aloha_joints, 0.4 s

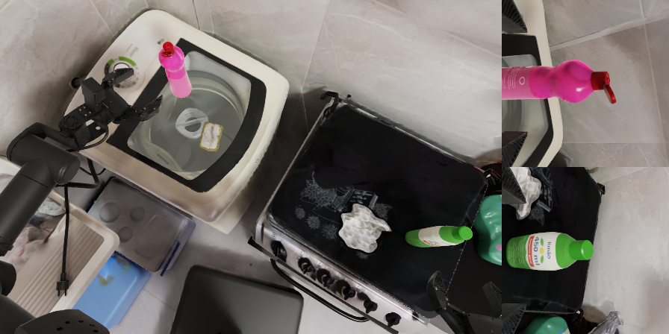R joints 19 -16 -56 -157 -7 84 55, 340 -447 189, 84 7 -54, 9 -100 0, 108. L joints -17 70 -22 -90 56 7 -17, 611 415 169, 88 -37 -29, -42 -89 -15, 108. Camera 246 20 899, 27 8 -96, 28 -96 0
[-0.305, 1.222, -0.380, -1.570, 0.984, 0.115, -0.301, 1.00, 0.337, -0.283, -0.983, -2.737, -0.119, 1.458, 0.961, 1.00]

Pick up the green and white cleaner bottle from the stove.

[-0.305, 1.222, -0.380, -1.570, 0.984, 0.115, -0.301, 1.00, 0.308, -0.283, -0.922, -2.705, -0.108, 1.441, 0.915, 1.00]
